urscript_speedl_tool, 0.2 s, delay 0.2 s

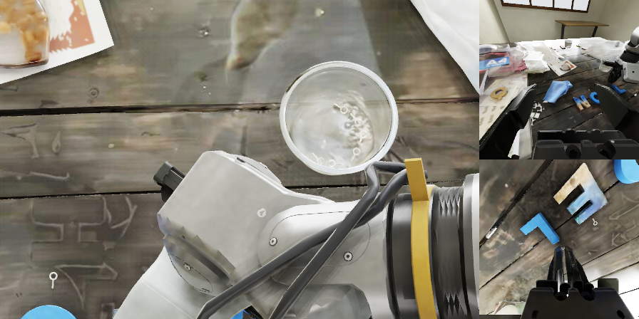R -7 690 91, 2 100 0, -80 1 61, 4. L -271 558 26, 37 25 90, 93 -8 -36, 82. Camera 704, -1 97 23, 100 1 0

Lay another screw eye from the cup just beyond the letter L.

speedl(in_tool([0.000, 0.000, 0.000, 0.01, 0.01, 0.00]), a=5) # right
rq_move(255) # right
speedl(in_tool([0.000, 0.000, 0.000, 0.00, 0.00, 0.00]), a=5) # left
rq_move(0) # left
